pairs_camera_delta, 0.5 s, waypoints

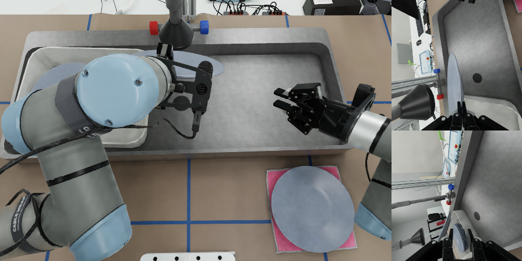R 205 -79 617, -69 -41 60, 17 71 68, 32. L -59 -123 562, 8 -27 96, -15 95 28, 4. Camera 801, 2 -35 -94

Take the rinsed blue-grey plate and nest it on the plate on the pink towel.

R: position x=-12 y=-8 z=-1 rotation rx=+0.0 ry=-0.3 rz=+1.7 grip=+1 | L: position x=+2 y=+0 z=-1 grip=-4
